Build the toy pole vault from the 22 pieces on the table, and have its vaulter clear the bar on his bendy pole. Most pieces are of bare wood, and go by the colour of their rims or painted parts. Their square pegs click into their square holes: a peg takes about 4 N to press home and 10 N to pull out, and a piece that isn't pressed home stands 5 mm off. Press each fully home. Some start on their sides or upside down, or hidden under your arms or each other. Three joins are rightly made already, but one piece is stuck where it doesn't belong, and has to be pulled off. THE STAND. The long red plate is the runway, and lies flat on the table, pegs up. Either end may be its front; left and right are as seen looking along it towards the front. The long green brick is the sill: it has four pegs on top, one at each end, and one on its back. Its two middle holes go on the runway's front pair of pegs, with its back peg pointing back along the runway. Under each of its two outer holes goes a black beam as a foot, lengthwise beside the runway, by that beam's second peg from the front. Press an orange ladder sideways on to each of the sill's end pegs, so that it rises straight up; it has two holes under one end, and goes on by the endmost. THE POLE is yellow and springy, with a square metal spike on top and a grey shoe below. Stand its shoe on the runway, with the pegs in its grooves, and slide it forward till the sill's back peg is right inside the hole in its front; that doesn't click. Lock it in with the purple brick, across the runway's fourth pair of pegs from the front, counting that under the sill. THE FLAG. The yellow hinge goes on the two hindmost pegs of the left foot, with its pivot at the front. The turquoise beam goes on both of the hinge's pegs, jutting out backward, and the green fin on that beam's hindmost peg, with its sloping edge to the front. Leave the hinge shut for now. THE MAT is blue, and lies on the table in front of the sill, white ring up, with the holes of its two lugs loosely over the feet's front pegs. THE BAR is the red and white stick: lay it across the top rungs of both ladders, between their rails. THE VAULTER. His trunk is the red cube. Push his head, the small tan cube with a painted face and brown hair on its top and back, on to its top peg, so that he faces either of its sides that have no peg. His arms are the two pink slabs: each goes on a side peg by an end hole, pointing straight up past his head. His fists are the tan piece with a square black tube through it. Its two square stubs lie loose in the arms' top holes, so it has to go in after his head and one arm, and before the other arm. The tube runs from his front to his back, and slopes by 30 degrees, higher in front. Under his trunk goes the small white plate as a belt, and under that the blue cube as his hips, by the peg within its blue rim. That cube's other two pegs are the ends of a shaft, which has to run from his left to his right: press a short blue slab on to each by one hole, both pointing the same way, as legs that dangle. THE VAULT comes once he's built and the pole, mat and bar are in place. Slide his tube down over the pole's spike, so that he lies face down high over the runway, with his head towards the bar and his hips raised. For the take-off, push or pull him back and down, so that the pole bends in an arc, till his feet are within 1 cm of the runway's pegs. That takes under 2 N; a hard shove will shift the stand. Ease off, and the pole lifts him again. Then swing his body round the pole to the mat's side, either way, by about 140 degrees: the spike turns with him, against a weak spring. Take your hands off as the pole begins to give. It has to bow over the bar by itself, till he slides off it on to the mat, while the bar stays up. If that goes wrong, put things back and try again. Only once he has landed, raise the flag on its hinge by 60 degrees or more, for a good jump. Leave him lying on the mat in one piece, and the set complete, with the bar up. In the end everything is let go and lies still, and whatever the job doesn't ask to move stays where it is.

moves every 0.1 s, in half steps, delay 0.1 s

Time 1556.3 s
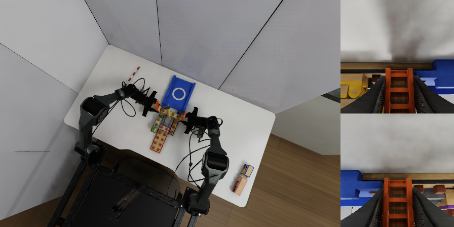C578 R517779307434570526462498408031 L484780320564572474538499592031

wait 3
R500498500 L502500499
R500498500500500500514 L502500499500500500514
R500498500500500500514 L502500499500500500514
R500500500500500500512 L502500499500500500512
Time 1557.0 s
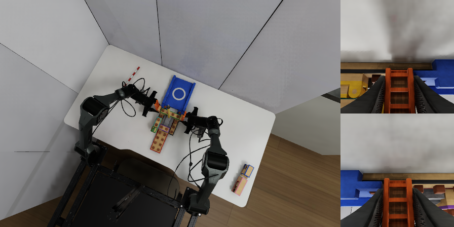C578 R517779307434571525462498407038 L484780319564572474538499592038

R500494503 L497500503
R498490504 L493502504
R500490506 L493502504
R501490504 L493502504
R501490504 L493502504
R501490504 L493502504
R498490504 L494500502
R498490504 L494502502
R501490504 L496500501
R501490504
R501490504
R498490504 L496500501
R498490504 L496502501
R500490503
R501490504
R501490504
R501490504
R500490503
R500490503
R500492503
R500492503
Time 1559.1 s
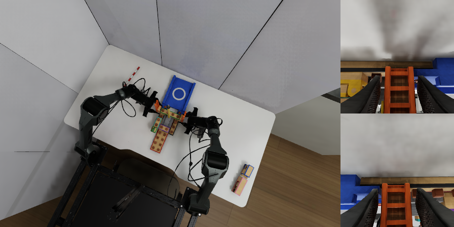C578 R517780307434571525463498407044 L485780319564572474538499592044

R500492503
R500492503
R500490503
R500492503
R500492503
R500492503
R500492503
R500492503
R513480497 L485482505
R528470489 L471466512
R542458482 L446442520501502502500
R547452475 L430424526504502502500
R539434475 L400440531517508514500
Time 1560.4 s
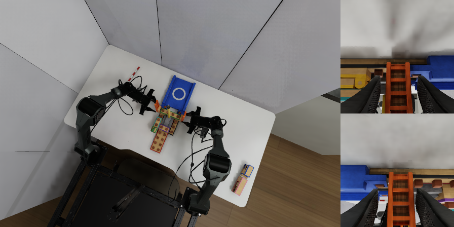C578 R522774306434570527462500408044 L479775322564573475538498592044

R529420475 L380464535529512525500
R515440484 L365490540540518534500
R508468491 L361504543545520540500
R503494495 L360510552552522542500
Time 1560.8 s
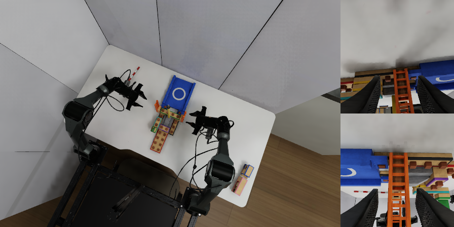C578 R526763304434570527462499408044 L459769328551584484545489589044

R500502494 L361510559556524544500
R502502496 L362504566558528545500
R502502496 L363498571559532547500
R502502496 L368490574560538548496
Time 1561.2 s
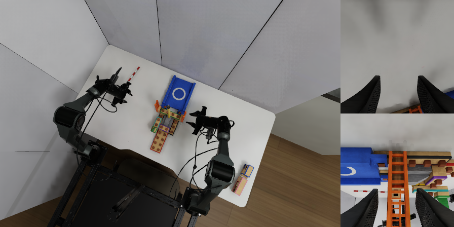C578 R526763304434570526462499407044 L436772336528596505561479576044

R502502496 L372484576561544550500
R502502496 L389478577562552547500
R502502496 L405472577560556546500
L434470570555560542500
